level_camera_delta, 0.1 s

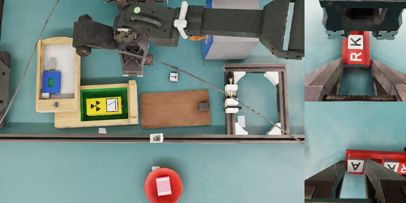R -49 787 265, -1 100 0, 3 0 100, 19. L -46 791 337, -1 61 -79, -100 0 2, 32. Camera 804, -1 98 18, 100 1 0

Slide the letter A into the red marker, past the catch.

R500501496500500500514 L500505501501500500468
